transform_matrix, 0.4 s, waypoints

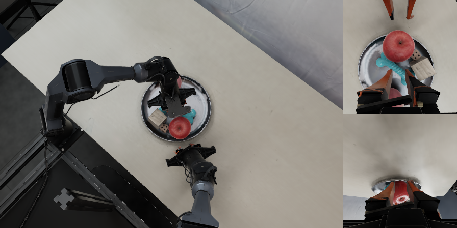R 234 -80 55, 25 48 -84, -85 53 4, 31. L 311 44 69, -8 -22 -97, -84 53 -5, 31. Camera 37 -187 1177, 22 19 -96, 66 -75 0
right matrix: -0.462 -0.850 0.253 0.234 -0.703 0.525 0.479 -0.080 -0.540 0.043 -0.841 0.055; gripper: 0.031
left matrix: -0.529 -0.844 -0.081 0.311 -0.817 0.533 -0.221 0.044 0.230 -0.050 -0.972 0.069; gripper: 0.031

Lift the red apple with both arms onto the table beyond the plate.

right matrix: -0.451 -0.854 0.261 0.248 -0.705 0.520 0.483 -0.063 -0.548 0.034 -0.836 0.041
left matrix: -0.518 -0.851 -0.085 0.304 -0.820 0.523 -0.233 0.031 0.243 -0.051 -0.969 0.049
